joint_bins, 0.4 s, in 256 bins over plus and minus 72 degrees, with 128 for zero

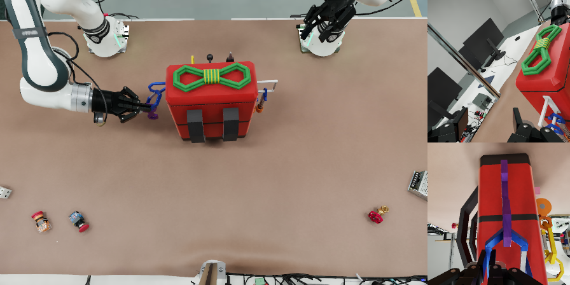R joints 57 5 -48 -135 81 110 45, 460 -218 255, -6 90 -42, -100 -5 2, 8. L joints -33 -57 17 -160 130 191 -74, 341 293 461, 75 -58 -33, -64 -49 -59, 62. Camera 863 31 1039, -33 -2 -94, -1 100 -2

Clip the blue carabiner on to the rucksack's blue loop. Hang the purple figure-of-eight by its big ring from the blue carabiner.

128 124 129 124 127 131 127 0 128 128 128 128 128 128 128 177
